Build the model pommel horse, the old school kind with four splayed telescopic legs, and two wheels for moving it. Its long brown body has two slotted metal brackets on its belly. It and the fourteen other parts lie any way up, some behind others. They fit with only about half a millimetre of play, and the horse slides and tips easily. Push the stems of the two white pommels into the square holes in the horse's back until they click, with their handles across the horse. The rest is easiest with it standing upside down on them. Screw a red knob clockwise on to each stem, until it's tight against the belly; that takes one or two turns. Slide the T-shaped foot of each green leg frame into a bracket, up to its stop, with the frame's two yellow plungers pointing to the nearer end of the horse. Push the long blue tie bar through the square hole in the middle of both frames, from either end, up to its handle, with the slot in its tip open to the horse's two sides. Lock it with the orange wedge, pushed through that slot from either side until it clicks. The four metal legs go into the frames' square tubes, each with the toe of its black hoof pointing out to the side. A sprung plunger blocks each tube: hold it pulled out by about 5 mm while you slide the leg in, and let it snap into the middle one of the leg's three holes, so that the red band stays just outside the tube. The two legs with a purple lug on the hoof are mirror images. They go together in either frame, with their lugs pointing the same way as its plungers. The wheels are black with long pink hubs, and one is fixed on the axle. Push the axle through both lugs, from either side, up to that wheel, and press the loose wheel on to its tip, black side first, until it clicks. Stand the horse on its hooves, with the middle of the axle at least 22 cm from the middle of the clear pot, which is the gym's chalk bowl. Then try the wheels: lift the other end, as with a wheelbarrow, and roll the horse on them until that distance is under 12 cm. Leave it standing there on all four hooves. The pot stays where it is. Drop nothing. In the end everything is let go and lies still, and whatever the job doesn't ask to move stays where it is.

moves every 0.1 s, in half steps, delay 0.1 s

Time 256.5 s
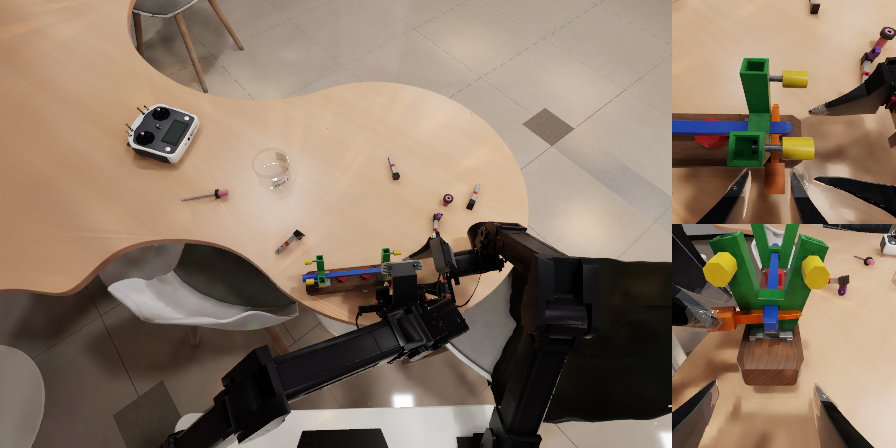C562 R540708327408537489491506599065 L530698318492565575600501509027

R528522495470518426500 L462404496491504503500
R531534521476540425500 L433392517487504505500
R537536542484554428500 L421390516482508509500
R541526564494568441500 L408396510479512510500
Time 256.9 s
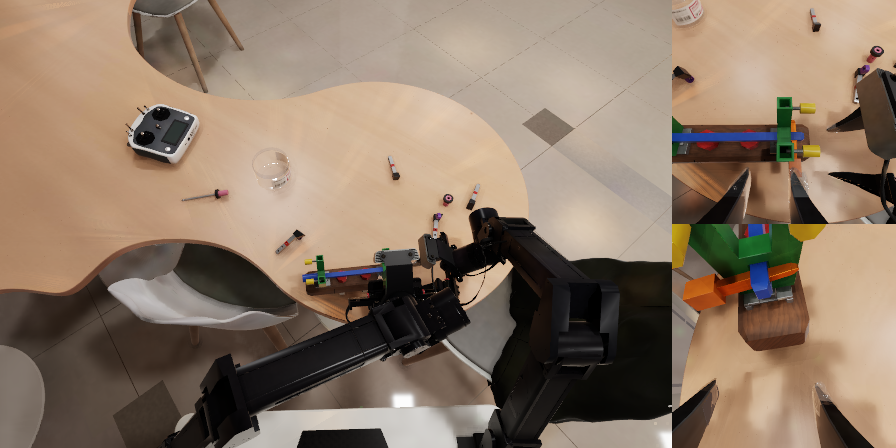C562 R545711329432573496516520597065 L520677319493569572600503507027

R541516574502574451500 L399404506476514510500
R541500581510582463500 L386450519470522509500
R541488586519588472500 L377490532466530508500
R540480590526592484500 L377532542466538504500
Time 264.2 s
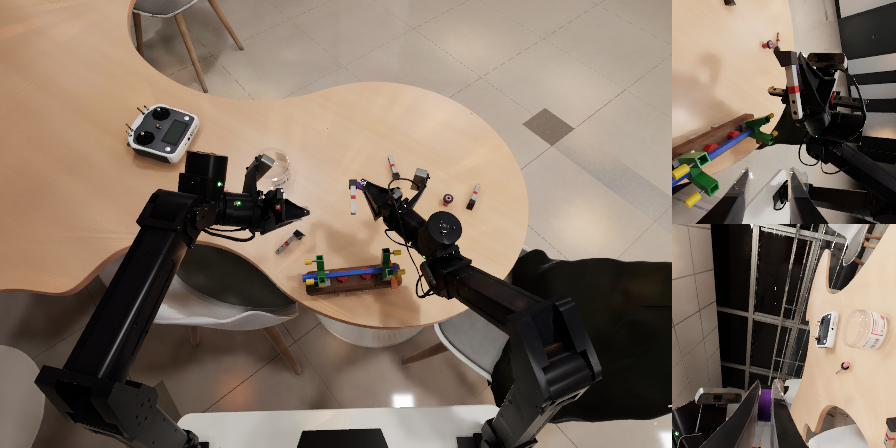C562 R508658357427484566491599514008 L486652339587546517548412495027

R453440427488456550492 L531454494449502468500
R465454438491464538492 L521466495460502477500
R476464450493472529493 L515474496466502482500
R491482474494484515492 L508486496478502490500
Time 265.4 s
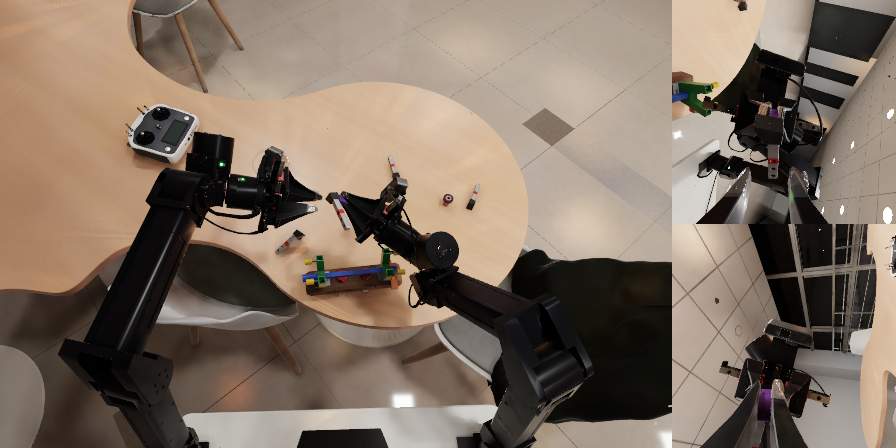C562 R500649344419466547461592500008 L491644338594533504531408522027

L518506498
L534512499
L540512501502498501500
L534506504503496502500
L521504505503494502500
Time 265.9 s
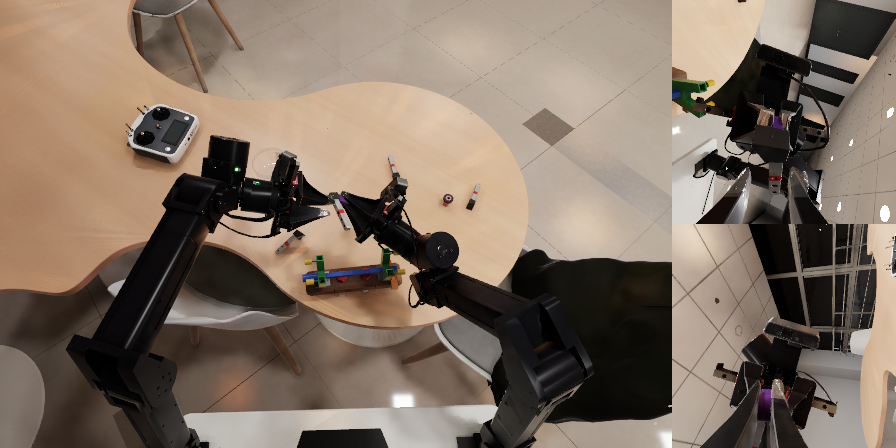C562 R500649344419466547461592500008 L497647338595532502531408524027

L514502505
L507500505
L502498504
L498498503
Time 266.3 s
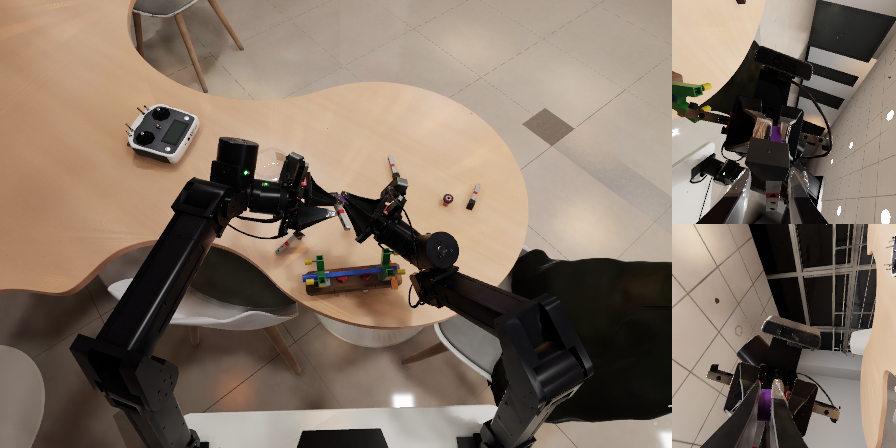C562 R500649344419466547461592500008 L500648338594533503531408524027

L498498503
hold
hold
hold
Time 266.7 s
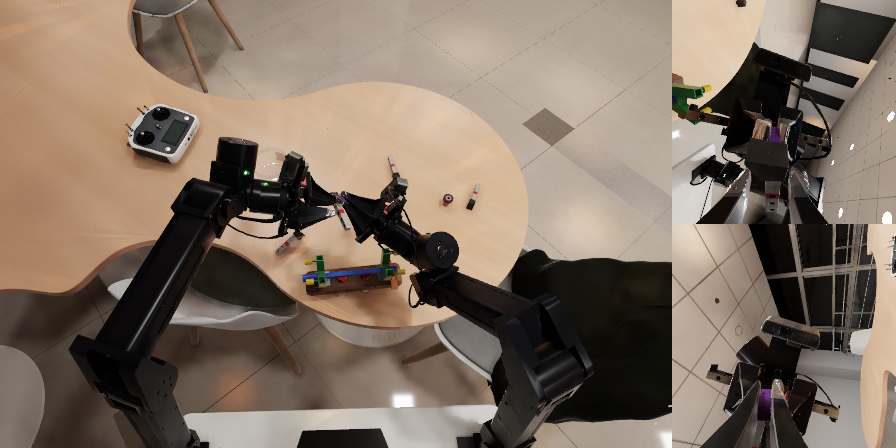C562 R500649344419466547461592500008 L500647338594533505531408523027

hold
hold
L500498500
L503496499501500503500
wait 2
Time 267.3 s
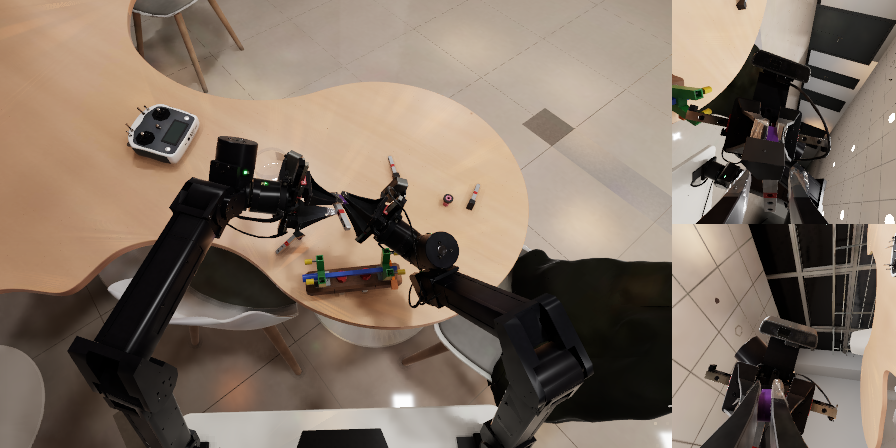C562 R500649344419466547461592500008 L500646338594534506532408523027

L500506500
L499504502
hold
hold
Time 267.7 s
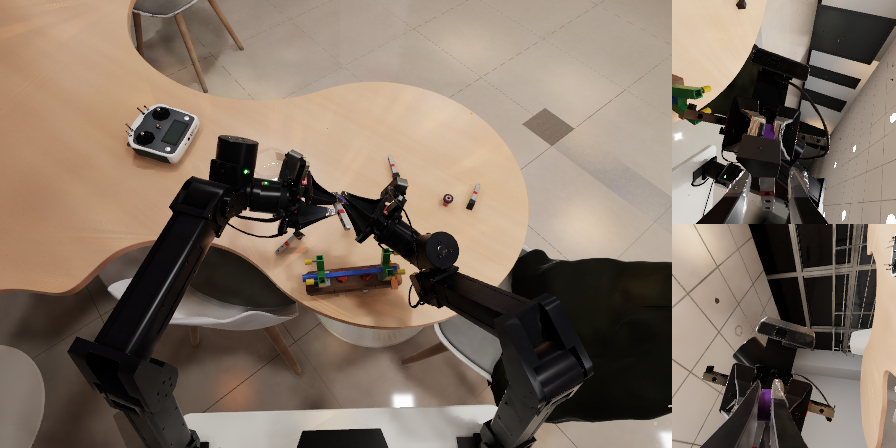C562 R500649344419466547461592500008 L500646338594534505532408523027

hold
hold
hold
L500500500500500500472
L500500500500500500472
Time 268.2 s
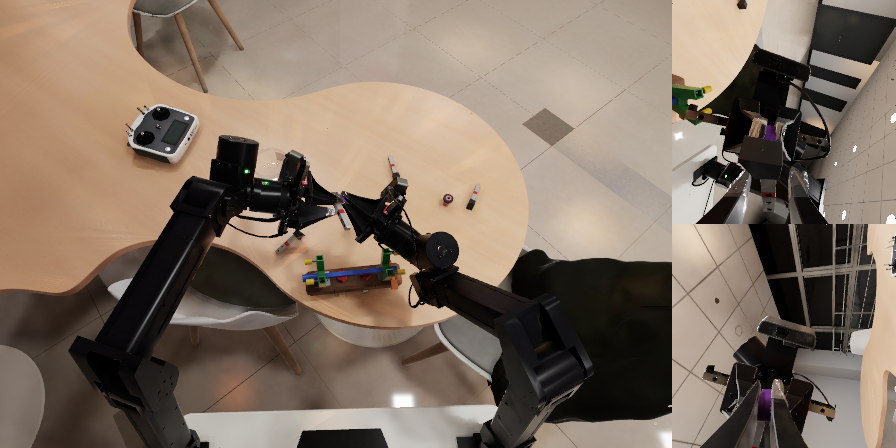C562 R500649344419466547461592500008 L500647338594534505532408523021

L500500500500500500485
L500500500500500500491
L500500500500500500491
L500500500500500500491
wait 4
R498500499501500498523
R500500500501500498523
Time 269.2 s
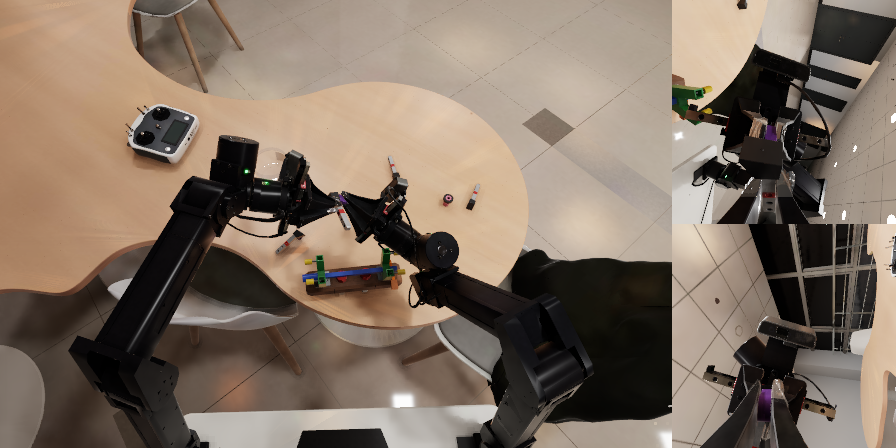C562 R500649344419466547461592500010 L500647338594534505532408523010

R499500502500500500518
hold
hold
hold
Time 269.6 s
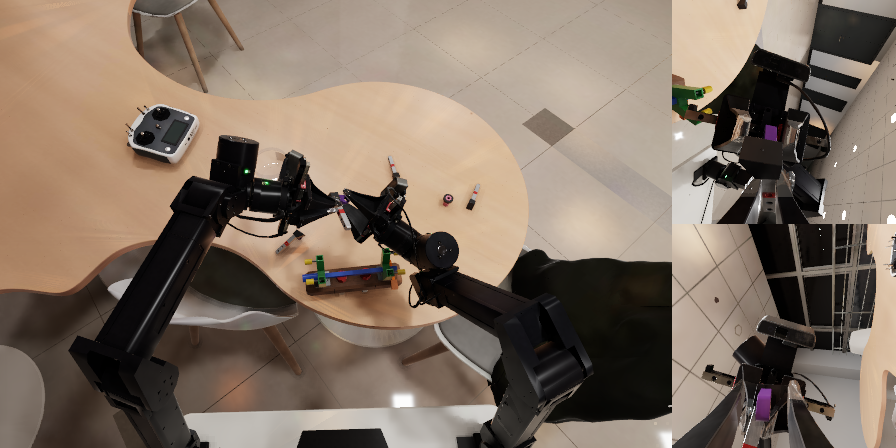C562 R500649344419466547461592501029 L500647338594534505532408523010

hold
R534514489499502497500
R567530476497502493500
R597540489497500479500 L514512505522508500491
R604540503496498466500 L527524511542516499491
R611558501488496460500 L540538515565522501491
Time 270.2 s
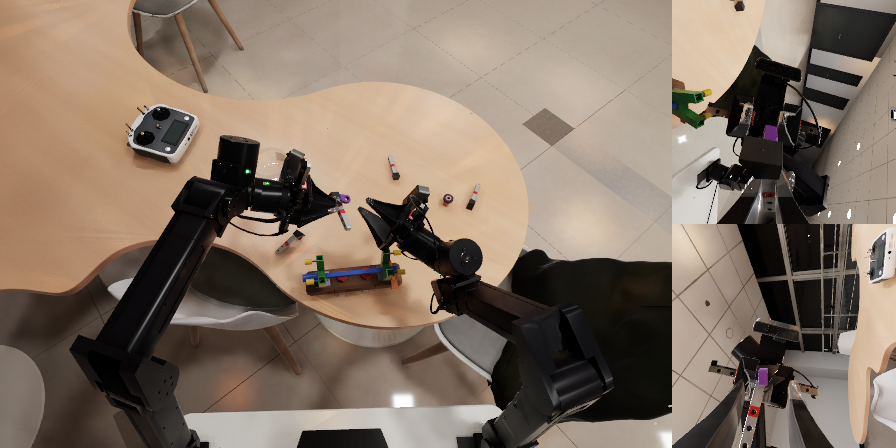C562 R517656343416477549472596499029 L502648339594534505533406511010

R614572488483492462500 L546546517578526500491
R595596468479486467500 L550544515586528498491
R574614451478484473500 L551542513589528498491
R538616444479484481500 L552540509590526496491
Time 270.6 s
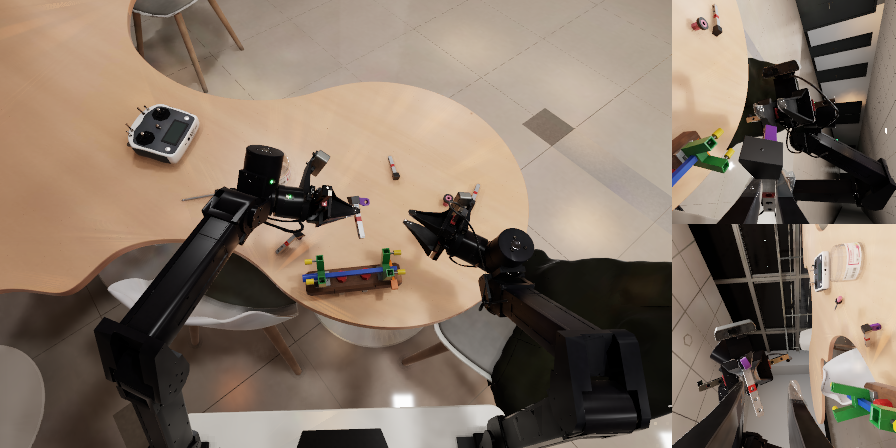C562 R535669341412499548491599487029 L510656340595532504531411468010

R517604446483486486500 L552540506590526496491
R504578455490488490500 L549538502590526496491
R503560463492492494500 L546536500590524496491
R500528478498494496500 L540530498578520495491
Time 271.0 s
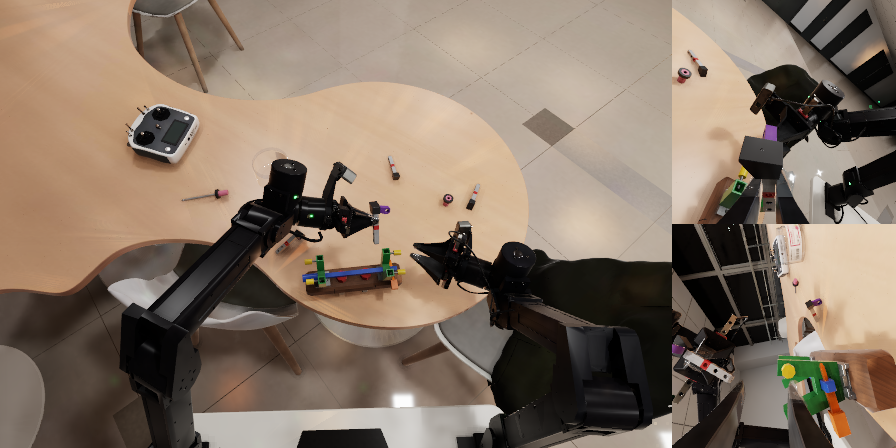C562 R539688332410512541501597475029 L521665340596527503518445418010

R501512488 L536526498568516496491
R499502494 L522530496546510497491
R499498494 L512536493527506496491
R499498494 L505524496511502498491
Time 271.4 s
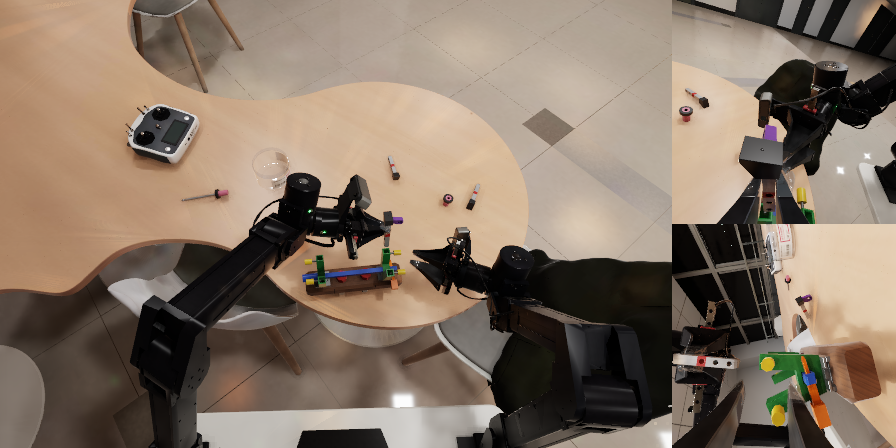C562 R539689331409513540503597475029 L525672338597525503510472405010

R499498494 L503506499506500499491
R499498497 L502494501
L500496500
L500496500
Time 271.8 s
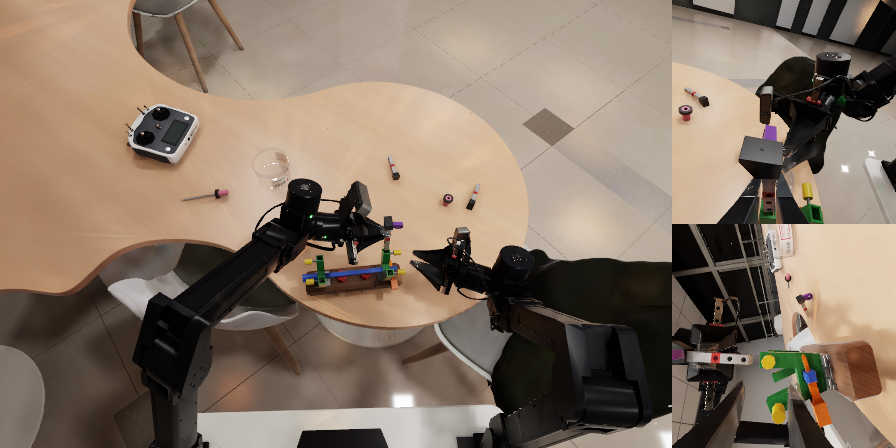C562 R539689330409513540503597475029 L525674338597524503510473404010

L500496500
hold
hold
L500496500
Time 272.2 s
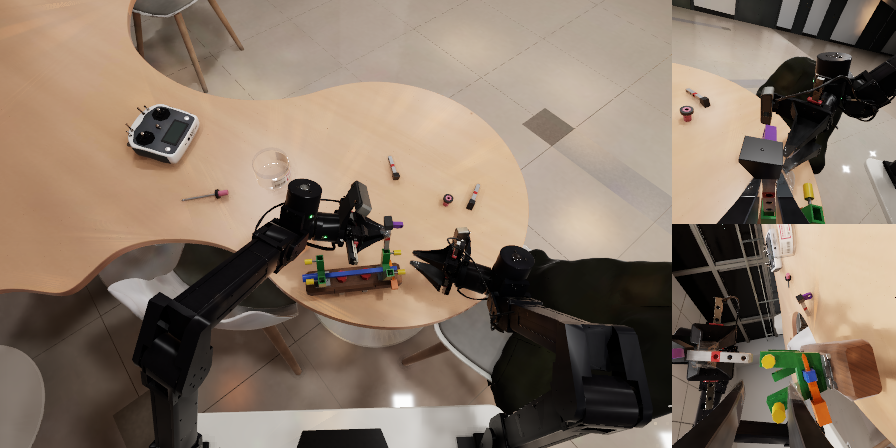C562 R539689330409513539503597475029 L525674338597524503510473404010

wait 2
R483502508
R464502517502500501500
R459504521
R468504522502504501500
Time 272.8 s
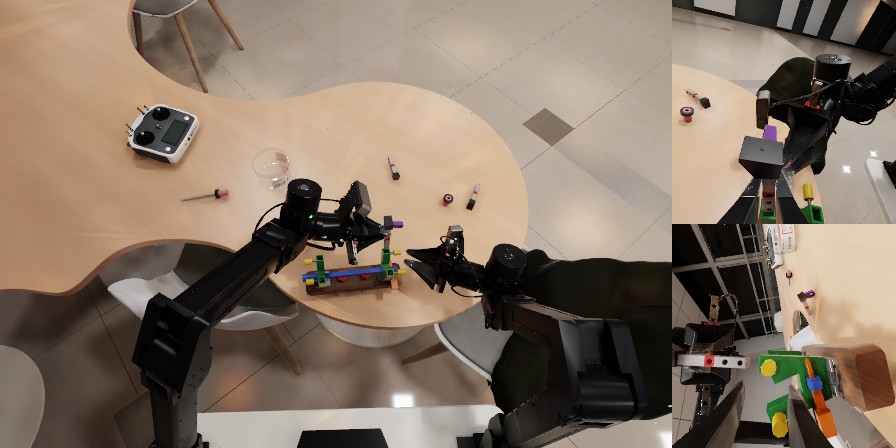C562 R534689332408512538503597476029 L525673338597524503510474404010

R478504519
R483504515
R490502510
R497502508
